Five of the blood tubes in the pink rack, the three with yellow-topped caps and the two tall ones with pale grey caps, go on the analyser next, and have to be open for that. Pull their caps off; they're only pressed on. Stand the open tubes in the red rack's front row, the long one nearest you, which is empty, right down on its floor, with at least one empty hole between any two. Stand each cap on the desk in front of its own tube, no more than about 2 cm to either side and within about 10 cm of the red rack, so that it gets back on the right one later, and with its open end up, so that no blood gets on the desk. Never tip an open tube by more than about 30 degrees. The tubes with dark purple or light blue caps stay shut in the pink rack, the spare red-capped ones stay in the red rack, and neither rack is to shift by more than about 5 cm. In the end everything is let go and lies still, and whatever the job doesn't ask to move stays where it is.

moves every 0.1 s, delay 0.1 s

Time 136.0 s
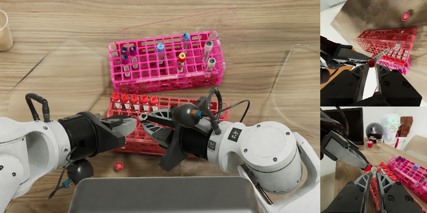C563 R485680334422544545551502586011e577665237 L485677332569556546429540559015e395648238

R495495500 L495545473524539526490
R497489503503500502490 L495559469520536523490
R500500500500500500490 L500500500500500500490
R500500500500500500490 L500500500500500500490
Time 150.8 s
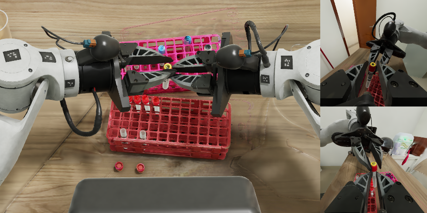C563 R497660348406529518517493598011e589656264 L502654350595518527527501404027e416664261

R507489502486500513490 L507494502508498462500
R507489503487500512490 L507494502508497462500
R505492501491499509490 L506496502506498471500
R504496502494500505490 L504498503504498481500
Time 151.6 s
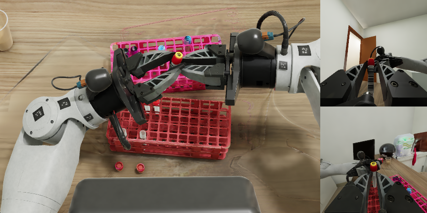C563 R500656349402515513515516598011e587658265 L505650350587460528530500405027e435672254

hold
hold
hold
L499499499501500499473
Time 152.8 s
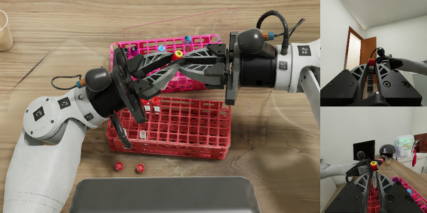C563 R499657349402514512514516598011e586658265 L505648350586458528531500405015e436672254

R497516499 L503488500
R498511496499501499490 L485490501505496503490
R500506493499502498490 L467493502510492507490
R503504489500504497490 L464511494522480520490
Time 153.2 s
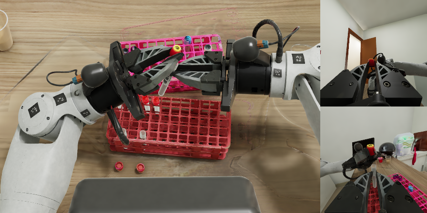C563 R499661348402515514516516597011e586659262 L500644351587460530536508407015e434672250

R506504486501506495490 L472525484532472531490
R505505483500506495490 L485530477533474536490
R504505483500505495490 L492529478532477538490e514495446
R503506483500505495490 L496524478533483539490e523494453
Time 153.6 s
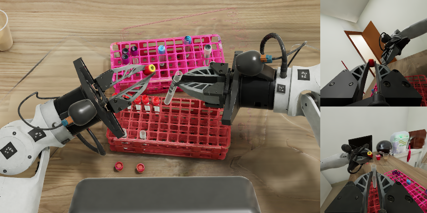C563 R501662343405521523526514596011e590658253 L493655344586487550544569443015e432670234

R503507483500505495490 L496524479532487540490
R501508483500505495490 L496524480531493541490
R499509484500506494490 L496524480530498542490
R496511485500506494490 L496524480530504543490e484488479
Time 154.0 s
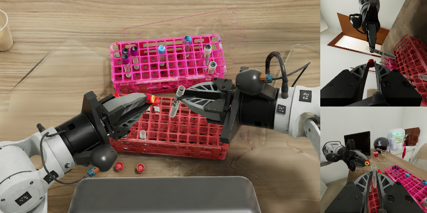C563 R502665337409528531535511593011e591657244 L492666337580513559495599485015e436666221

R494511486500505495490e494502479 L496525480531509545490e452484485
R492512490500505496490e492504483 L498529475532518548490e424478500
R490511493500505496490 L499530474532523548490e412471514
R489511493500504496490 L500530475530529545490
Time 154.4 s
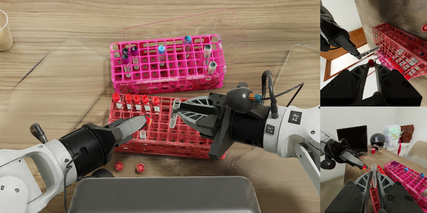C563 R500669334414534539544508590011e590657237 L490676330573538557438573530015e419659221

R488509494500504496490 L502529477528533542490
R490508496500503497490 L502533484529535539490e437463561
R490506496500502498490 L505539484528538537490e452466566
R493506498500502498490 L507547490518526525490
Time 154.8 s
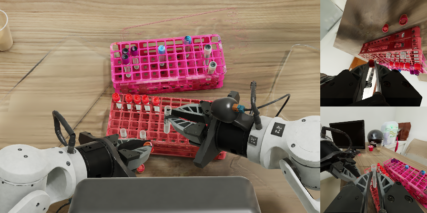C563 R497672334418537544549505587011e588658235 L492691321568562540441513580015e395649236

R493505497500502498490 L512546498510514512490
R495504498 L513535499503505504490
R496502497 L510519501
R498501498 L505507503
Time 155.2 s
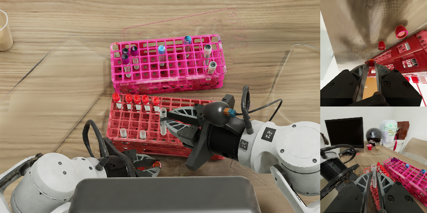C563 R495673333420538545550504586011e587659234 L496705320566566537451501587015e393648245

R499501498 L502502502
R499501498 L501498502
R499501498 L501498502
L501498502
L501499502
hold
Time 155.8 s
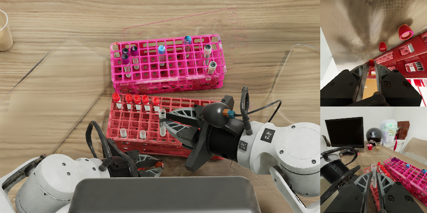C563 R495674333420539545550504586011e587659234 L496706321566566537451500587015e394650245

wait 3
R500502501
R501504501501500501490 L500502500
R501506501 L500504500
R501509500 L500506500
R500514500 L500508500
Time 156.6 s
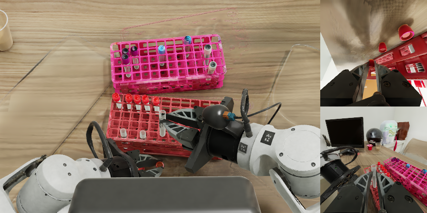C563 R495675333419537546550503586011e586659233 L496707321566565537450500587015e394650245

R501519500 L500509500
R501522500 L500509500e499498506
R501522500 L500508499e498498506
R500522500 L499507500
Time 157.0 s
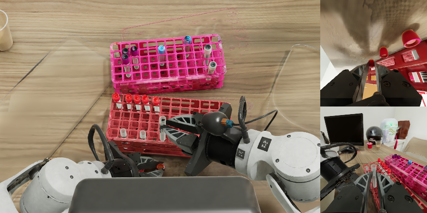C563 R495683333419537546550503587011e586659233 L497710321566565537450500587015e395650246

R500522500 L499506500
R500521500 L500504500
R501520500 L500502500
R501515500
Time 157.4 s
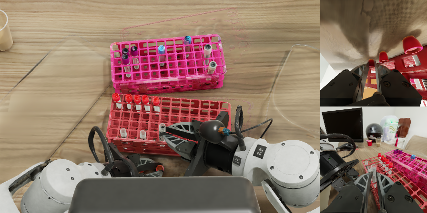C563 R495691333419537546550503587011e585660232 L496712321566566537450500587015e394650247

R501510500
R500505501
R500502501 Le498498504
Le498498504
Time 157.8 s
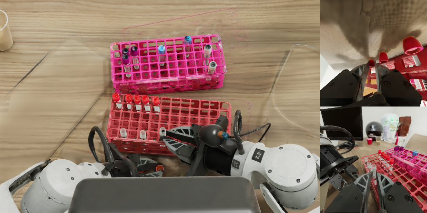C563 R495693333419538545550503586011e584660232 L497712321566565537450501587015e394650247

hold
hold
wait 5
R501500500500500500520 L500500500500500501514
R501500500500500500520 L499500500500500501512
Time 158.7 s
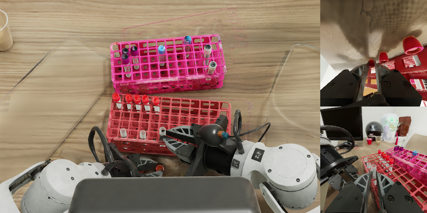C563 R495693333419538545550503586015e584660232 L496712321565566537450500587016e394649247

R503498499500500500515 L497490500500500500509
R504497498 L494481500
R507492495 L486463502498498498500
R510489492 L480448503495496496500
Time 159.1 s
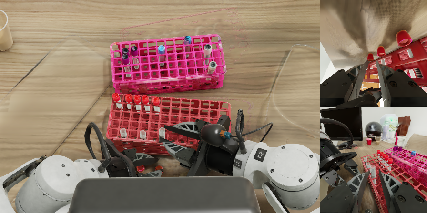C563 R496692332419538546551504586030e586659231 L494704321566565537449503586026e391646247

R515485492 L482449508484487486500
R518482492500498500500 L488457511473479478500
R521477495500495499500 L495470515466477476500
R524475499501493498500 L503475519465477475500e518524496
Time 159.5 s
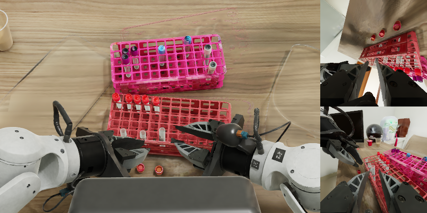C563 R503685330418538543548504588030e591654230 L489686325575558533437545563026e390644244

R525474506502492498500 L509481524463476476500e524529506
R524475511501491498500 L511486526461477478500
R525477515501491497500 L517488528458476478500
R525476516502491497500 L520492529456475479500e524521527
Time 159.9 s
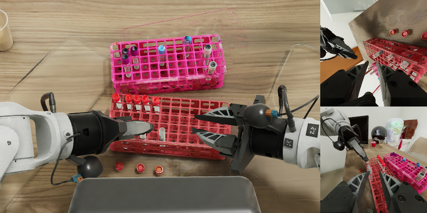C563 R512675332414539532535503593030e598650237 L492681334581549532446584507026e399654246

R525476516501491498500e511493527 L522496528453474480500e524518528
R525476516501491498500e509493529 L523499526453474482500
R523477516501493498500 L523499524457474484500
R521479515501493498500 L523499523458473485500
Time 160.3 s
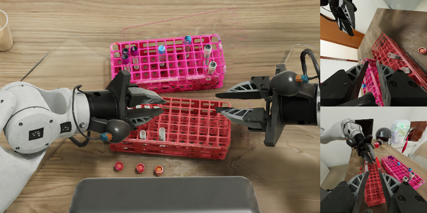C563 R522665338411541521523501597030e602646248 L499681345581549533482574435026e410662255

R517484511501495499500 L525499525458471485500
R516485510501497499500 L526499528459470485500
R512489507 L530498533470478488500
R510491507 L533498536481485492500
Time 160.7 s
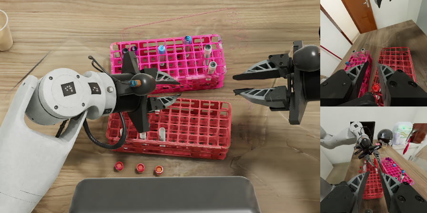C563 R528659343411542517518500598030e604643255 L508684357577553537527525407026e426668262

R505495503 L525497528491493496500e534502524
R503497501e507489502 L518496518e521499516
R501499499e506490501 L508498510
L504498504
